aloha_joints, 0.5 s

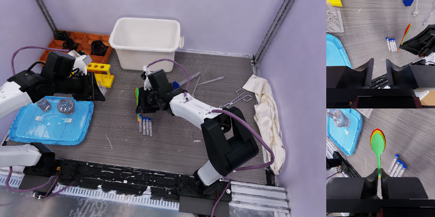R joints 37 87 53 -12 -20 22, 253 -13 119, 30 68 -66, 50 -71 -50, 5. L joints -27 64 55 -38 8 -30, 246 134 190, 54 -43 -72, -13 -89 43, 32. Camera -171 -168 828, 53 7 -85, 13 -99 0
[-0.478, 1.113, 0.963, -0.670, 0.137, -0.526, 0.37, 0.649, 1.513, 0.925, -0.215, -0.356, 0.389, 0.06]

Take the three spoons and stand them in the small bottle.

[-0.478, 1.114, 0.963, -0.670, 0.136, -0.526, 0.37, 0.757, 1.655, 0.979, 0.067, -0.471, 0.309, 0.00]
